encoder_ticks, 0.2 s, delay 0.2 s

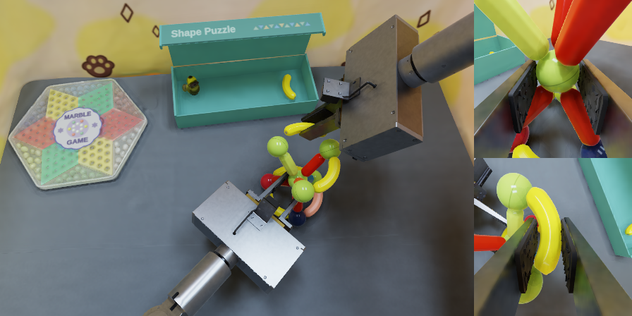R joints 145 -90 -89 -69 32 116 -63, 552 -156 182, 9 48 -87, 98 -18 -1, 18. L joints 81 116 -53 -56 75 3 -61, 490 -141 87, 73 -66 -19, -67 -74 0, 33. Camera 285 -43 647, 41 1 -91, 1 -100 -1
3703,1023,1031,1257,2409,3367,1329,18,2964,3367,1441,1408,2902,2077,1359,33

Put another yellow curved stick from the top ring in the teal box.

3770,987,1055,1284,2335,3318,1475,0,2967,3365,1434,1406,2907,2072,1363,26
